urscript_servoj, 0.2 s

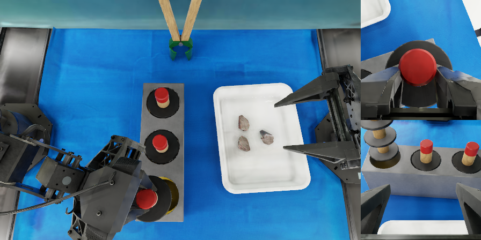R joints 5 -52 53 3 21 -3, -25 -172 292, -7 92 -37, 100 8 0, 67. L joints -19 -12 20 1 39 -2, -144 55 251, -22 -63 -74, -95 33 0, 29. Camera -136 -2 676, 29 1 -96, 2 -100 -1
servoj([0.0795, -0.9000, 0.9185, 0.0541, 0.3622, -0.0469]) # right
rq_move(10) # right
servoj([-0.3402, -0.2053, 0.3575, 0.0135, 0.6822, -0.0275]) # left
rq_move(150) # left

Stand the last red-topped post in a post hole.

rq_move(9) # right
servoj([-0.3284, -0.2113, 0.3424, 0.0111, 0.6552, -0.0249]) # left
rq_move(255) # left
